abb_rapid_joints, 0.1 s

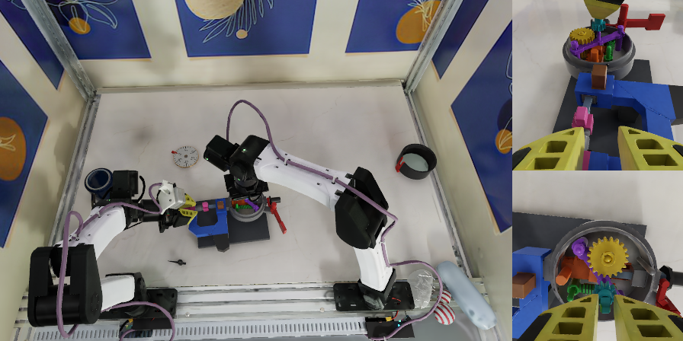R joints 55 113 100 -68 8 43, 255 18 132, 19 4 -98, 20 -98 0, 9. L joints 1 71 28 -22 62 63, 222 160 112, 21 -88 -43, -97 -23 1, 22. Camera -175 -7 977, 51 0 -86, -3 -100 -1
T_ROB_R: MoveAbsJ [55.3,113.3,100.0,-68.1,7.7,43.1], vmax, fine, tool0;
T_ROB_R: g_MoveTo 8.8;
T_ROB_L: MoveAbsJ [1.5,71.0,28.0,-22.0,62.4,62.9], vmax, fine, tool0;
T_ROB_L: g_MoveTo 21.6;

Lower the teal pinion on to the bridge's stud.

T_ROB_R: MoveAbsJ [55.3,113.3,99.5,-67.7,7.7,43.0], vmax, fine, tool0;
T_ROB_R: g_MoveTo 0.0;
T_ROB_L: g_MoveTo 20.9;
